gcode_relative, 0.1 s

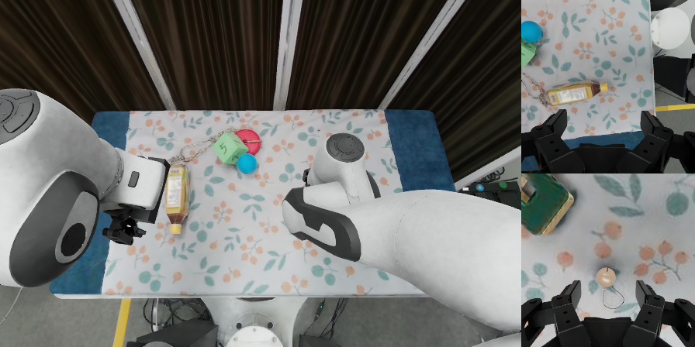R 479 -105 58, -1 1 -100, -86 -51 0, 63. L 337 248 322, 4 -1 -100, -100 1 -4, 85. Camera 216 10 858, 38 6 -92, 13 -99 -1

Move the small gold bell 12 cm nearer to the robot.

T1 G91 G1 X0.0 Y0.0 Z0.0 A0.0 B0.0 C0.0 S62.9
